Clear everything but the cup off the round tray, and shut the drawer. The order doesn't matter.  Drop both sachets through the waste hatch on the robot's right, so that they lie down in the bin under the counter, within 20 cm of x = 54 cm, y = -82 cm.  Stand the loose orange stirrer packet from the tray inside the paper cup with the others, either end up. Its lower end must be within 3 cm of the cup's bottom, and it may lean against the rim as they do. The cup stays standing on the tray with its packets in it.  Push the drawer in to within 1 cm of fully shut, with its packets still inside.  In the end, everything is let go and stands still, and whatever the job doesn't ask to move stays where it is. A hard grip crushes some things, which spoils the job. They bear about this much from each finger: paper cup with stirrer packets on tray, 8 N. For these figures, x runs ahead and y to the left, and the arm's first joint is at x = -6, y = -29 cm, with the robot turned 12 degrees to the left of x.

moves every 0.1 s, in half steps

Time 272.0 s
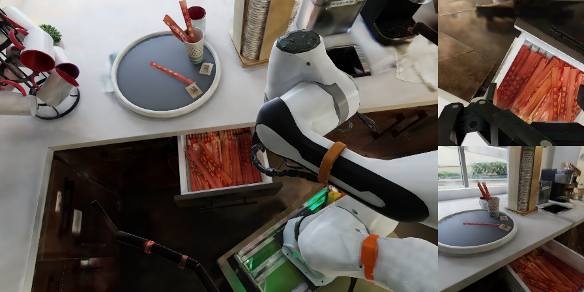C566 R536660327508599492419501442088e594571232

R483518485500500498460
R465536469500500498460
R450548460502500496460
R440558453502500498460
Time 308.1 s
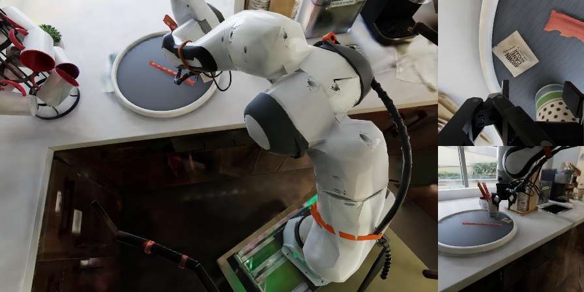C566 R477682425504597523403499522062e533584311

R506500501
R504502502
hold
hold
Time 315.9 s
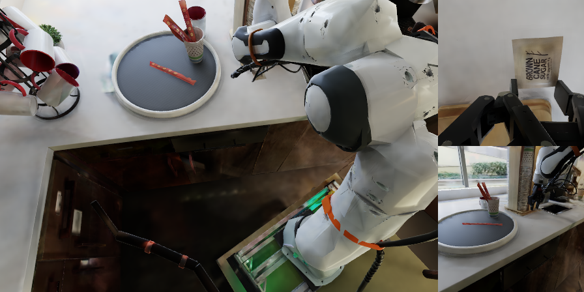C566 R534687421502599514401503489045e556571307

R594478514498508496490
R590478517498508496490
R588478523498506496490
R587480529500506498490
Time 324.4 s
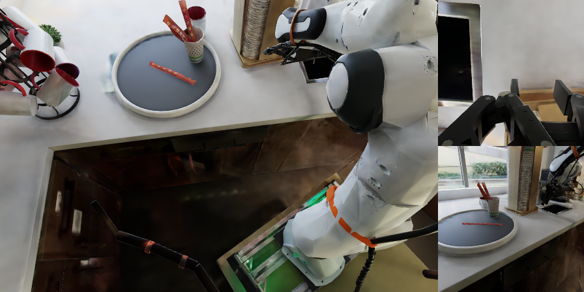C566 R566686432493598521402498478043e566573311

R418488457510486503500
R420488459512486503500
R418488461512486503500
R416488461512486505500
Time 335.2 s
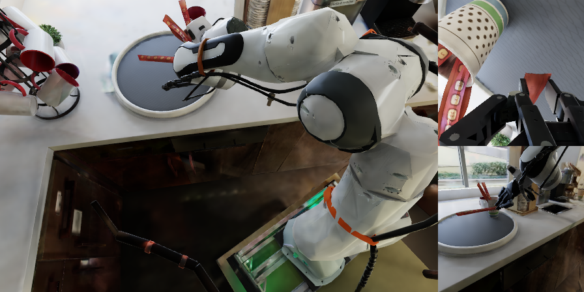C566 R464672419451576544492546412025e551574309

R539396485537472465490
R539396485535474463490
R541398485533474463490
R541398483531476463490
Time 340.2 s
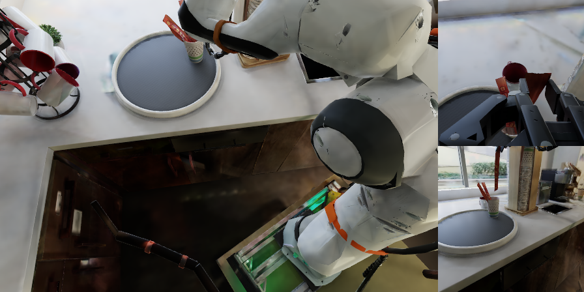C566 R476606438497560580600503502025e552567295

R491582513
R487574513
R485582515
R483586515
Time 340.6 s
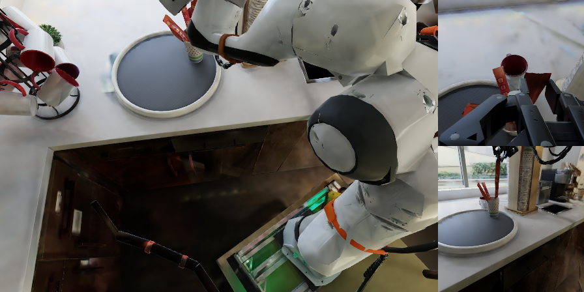C566 R476617439497560580600503501025e552568296

R483576515
R483576517
R483572517
R485566517
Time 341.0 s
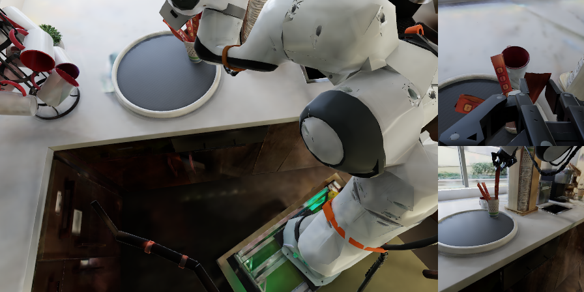C566 R475629439497560580600503501025e550569299

R485552515
R485544515
R485536513
R485532513
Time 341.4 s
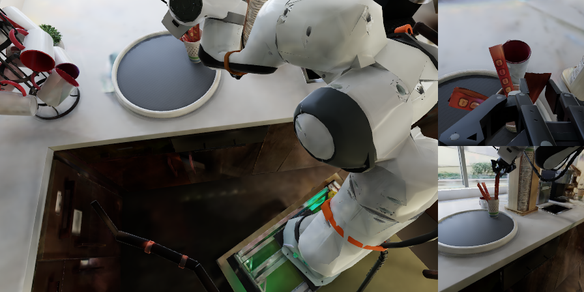C566 R475635440497560580600503501025e549570301

R487524513
R487522513
R487520513
R487522513
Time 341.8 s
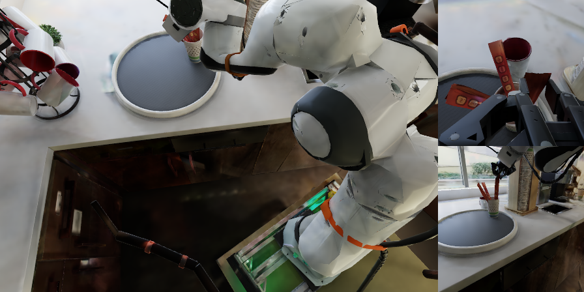C566 R475638440497560580600503501025e548571302

R487524513
R487526513
R487520513
R487514511
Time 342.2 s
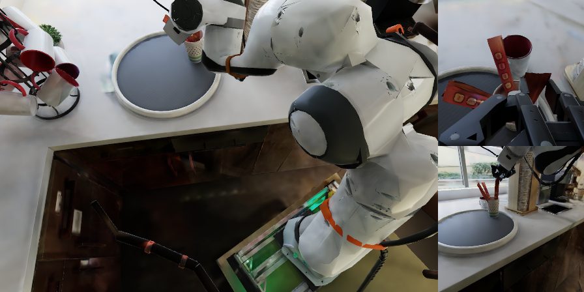C566 R475640440497560580600503501025e547571303

R487508511
R487506511
R487504511
R487504511
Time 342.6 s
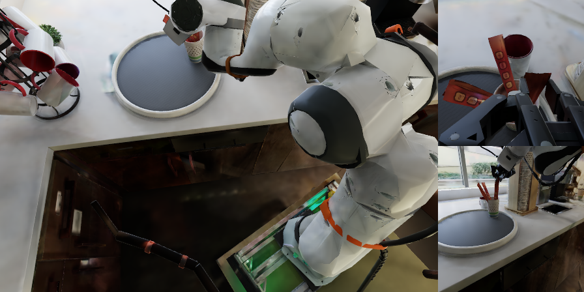C566 R474641440496560580600504502025e547572303

R489504511
R491502511
R493500511
R495498508
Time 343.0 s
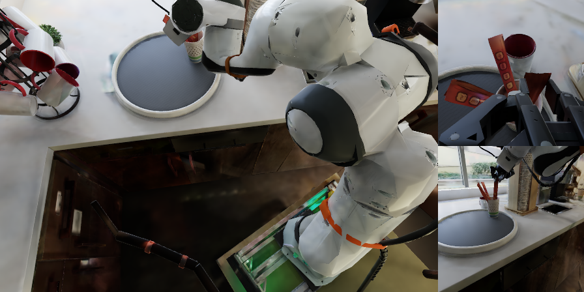C566 R473642441495560580600504503025e547572304

R499496506
R500498504
hold
hold
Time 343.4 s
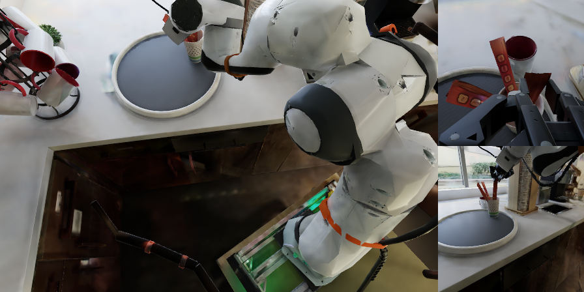C566 R473641442495559580600505503025e546573304

hold
hold
R502500498500500500535
R502500498500500500535
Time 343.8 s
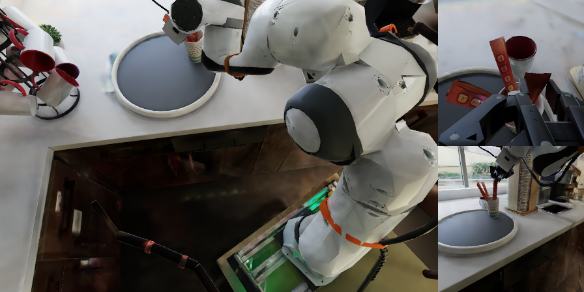C566 R473641442495559580600504503030e546573304

R502500498500500500534
R502500498498500500525
R502500498498500500517
R502500498498500500508
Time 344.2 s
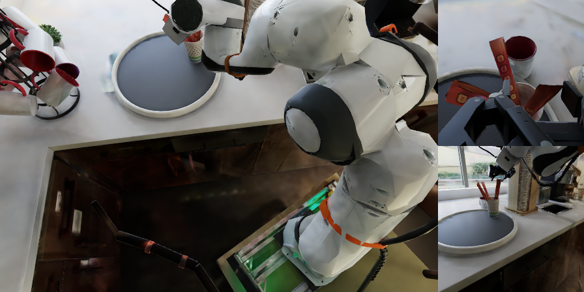C566 R473641442495559580600504503059e546573304

hold
hold
hold
hold
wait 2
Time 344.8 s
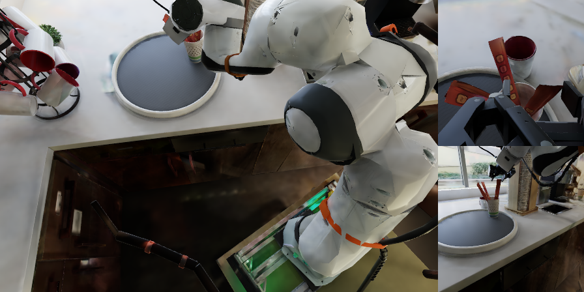C566 R473641442495560580600505502060e547573304

hold
R500486480
R503474464
R505460445
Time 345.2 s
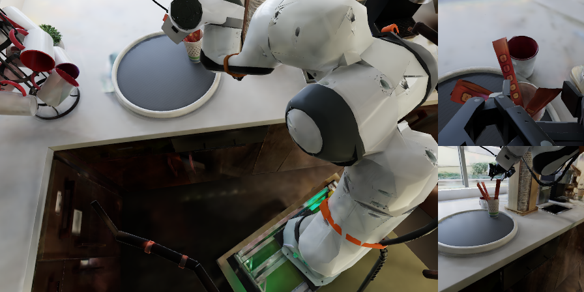C566 R472640440494560580600505504060e547572303

R512454431
R517452420
R523452416
R525454412498504496500
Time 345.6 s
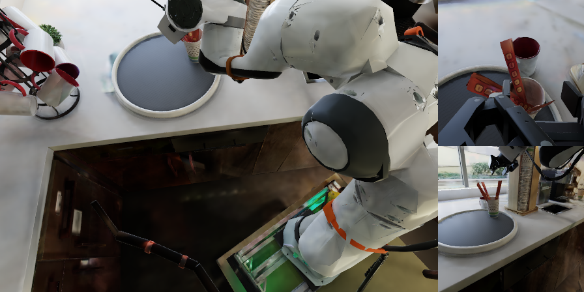C566 R471632432492559580600506505060e551568296

R525456412498506496500
R525458414498506496500
R525458414498506496500
R525472436498504496500
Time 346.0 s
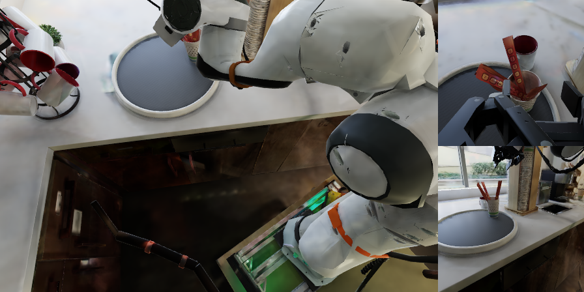C566 R472624422492559580600507505060e555564288

R524486456500504496500
R522500474500504496500
R519506484498506496500
R515506489498506496500
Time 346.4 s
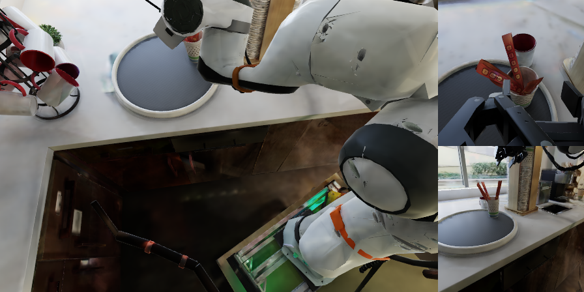C566 R473623419493559580600506505060e557563285

R515504491500506496500
R511500491
R507498493
R506496496
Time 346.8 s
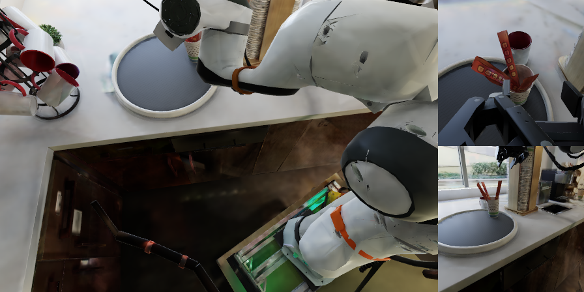C566 R474624417495560580600504503060e558562284

R504498500
hold
hold
hold
